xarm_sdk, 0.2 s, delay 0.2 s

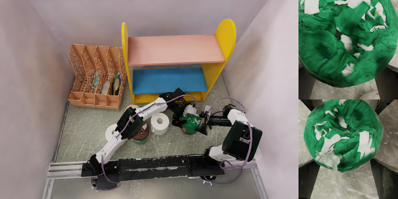R 216 -281 81, 31 81 -50, 92 -39 -6, 90. L 245 -208 58, -39 -68 -62, -90 43 9, 90. Camera -122 30 988, 50 -3 -87, -6 -100 0
right.set_servo_cartesian([216.2, -281.3, 81.0, -172.7, -59.5, 60.7])
right.set_gripper_position(845)
left.set_servo_cartesian([244.8, -207.9, 57.8, 171.8, -51.4, -109.1])
left.set_gripper_position(850)

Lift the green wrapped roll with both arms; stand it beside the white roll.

right.set_servo_cartesian([212.1, -315.9, 70.1, -177.4, -55.2, 65.3])
right.set_gripper_position(850)
left.set_servo_cartesian([259.9, -198.4, 68.0, 176.4, -48.8, -112.1])
